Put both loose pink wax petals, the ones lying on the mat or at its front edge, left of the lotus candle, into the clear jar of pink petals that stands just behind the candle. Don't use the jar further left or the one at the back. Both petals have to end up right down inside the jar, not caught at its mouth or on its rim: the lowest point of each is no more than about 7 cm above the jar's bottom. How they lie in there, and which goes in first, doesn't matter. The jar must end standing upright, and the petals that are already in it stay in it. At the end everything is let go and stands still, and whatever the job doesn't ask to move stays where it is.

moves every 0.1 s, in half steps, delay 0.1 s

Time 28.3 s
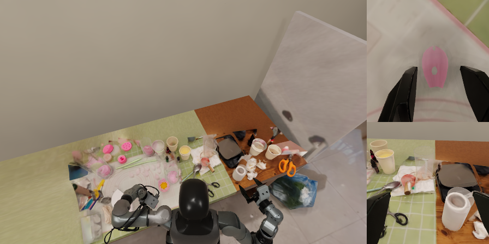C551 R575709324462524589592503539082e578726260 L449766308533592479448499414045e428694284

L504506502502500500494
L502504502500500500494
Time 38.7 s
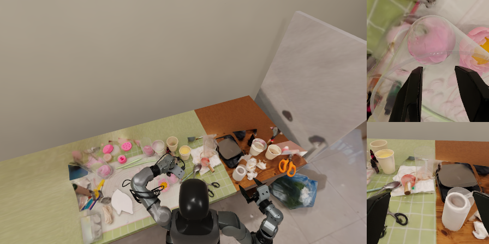C551 R575709324462524589592503539082e578726260 L476746349499600499444499417033e445686318

L507454507507502493500
L509458507507502493500
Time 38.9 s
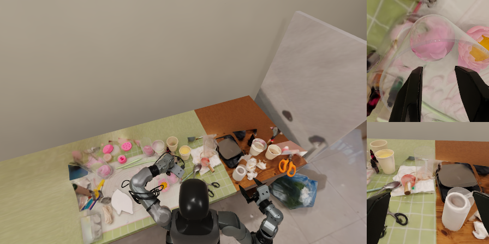C551 R575709324462524589592503539082e578726260 L476742349501600499444500417033e444685316

L507456507509502489500
L505454507511502487500
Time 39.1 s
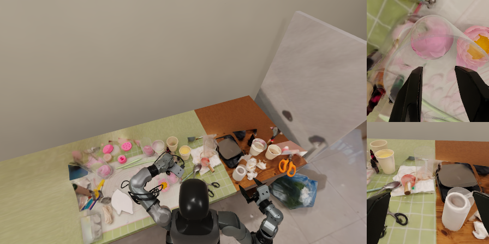C551 R575709324462524589592503539082e578726260 L476740349503600500444502417033e443684315

L504452504511502487500
L506452503513504487500
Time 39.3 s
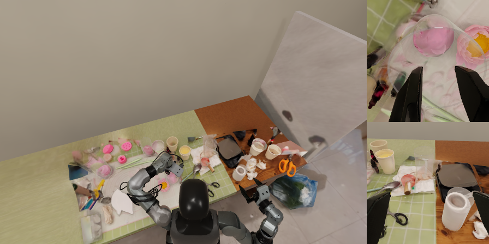C551 R575709324462524589592503539082e578726260 L475737349506600502445505417033e442684313

L506452503513502487500
L506452503513502487500e489484475
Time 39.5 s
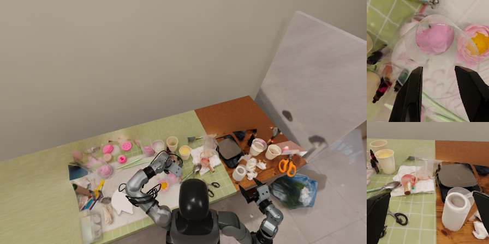C551 R575709324462524589592503539082e578726260 L475734349509599505445509417033e441683311

L508462503511504491500e496484481
L500468498509502491540
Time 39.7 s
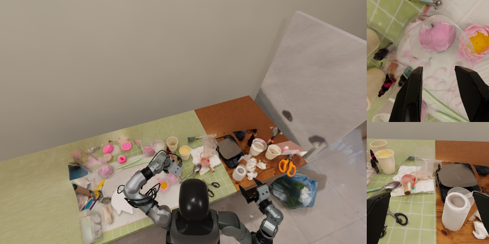C551 R575709324462524589592503539082e578726260 L475731349512599508445513418033e439683309

L495470493507502491540
L493462493511502489535
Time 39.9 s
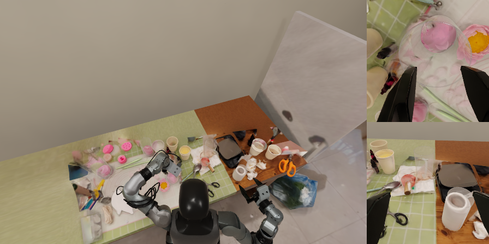C551 R575709324462524589592503539082e578726260 L475729348514599509446515418056e438682307

L493460493511502491516
L493460493513502491506
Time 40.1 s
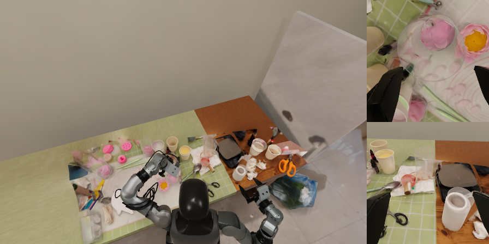C551 R575709324462524589592503539082e578726260 L473726347518598511447519418080e436683304

L492460495513504491500
L498470498511504493500
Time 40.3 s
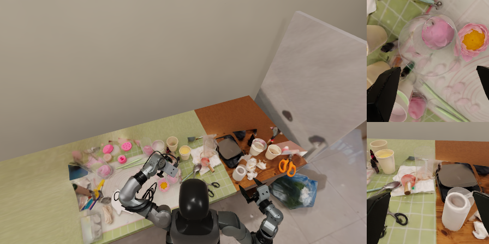C551 R575709324462524589592503539082e578726260 L472724346520597514447522418081e435683302

L504478502508504497500
L506486505506502499500
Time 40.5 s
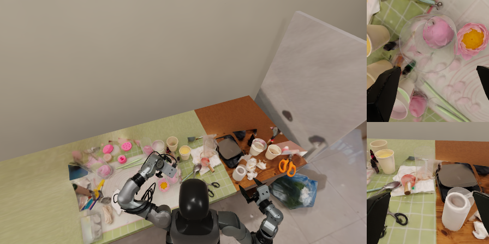C551 R575709324462524589592503539082e578726260 L471723346521597514447524419081e434684301

L506486505
L506486505
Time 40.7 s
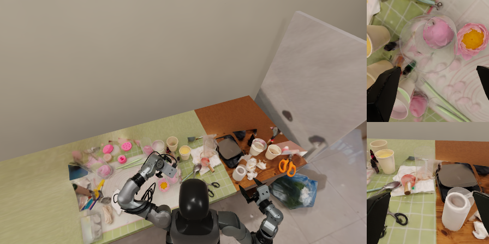C551 R575709324462524589592503539082e578726260 L471723345521597514447524419081e434684301

L506486505
L504486504
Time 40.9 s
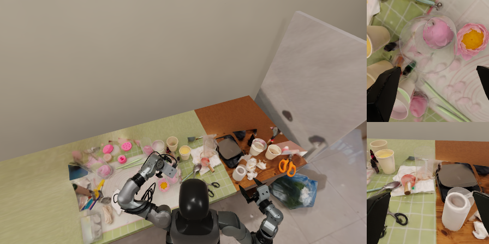C551 R575709324462524589592503539082e578726260 L471723345521597514447524419081e434684301

L504486504
L503486506
L505486507
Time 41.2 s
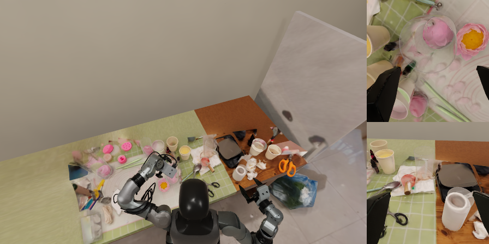C551 R575709324462524589592503539082e578726260 L471723345521597515447524419081e434684301

L505486507
L505486507
L505486507
L505486507
L504490504
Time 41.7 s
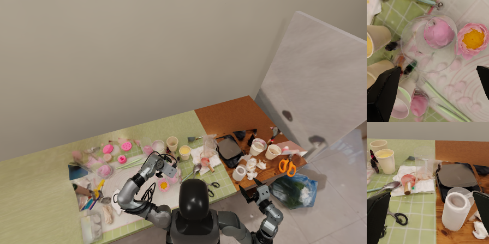C551 R575709324462524589592503539082e578726260 L472722346522596516447525419081e434683301

L502494502
hold
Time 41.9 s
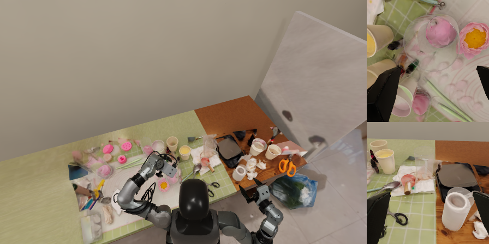C551 R575709324462524589592503539082e578726260 L472722346522596516447526419081e434683301

hold
hold
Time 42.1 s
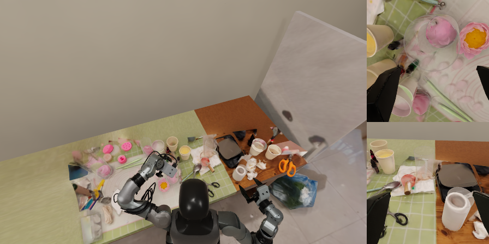C551 R575709324462524589592503539082e578726260 L472722346522596517447526419081e434683301

hold
hold
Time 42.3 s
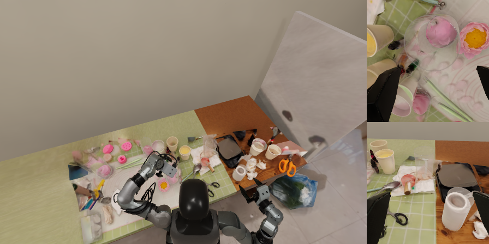C551 R575709324462524589592503539082e578726260 L472721346522596517447526419081e434683301

hold
hold
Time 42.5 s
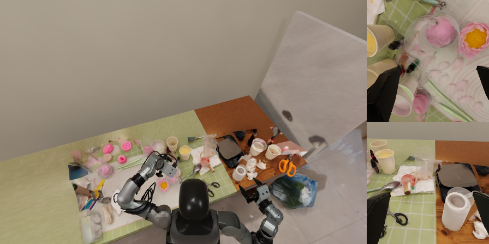C551 R575709324462524589592503539082e578726260 L472721346522596517447526419081e434683301

done
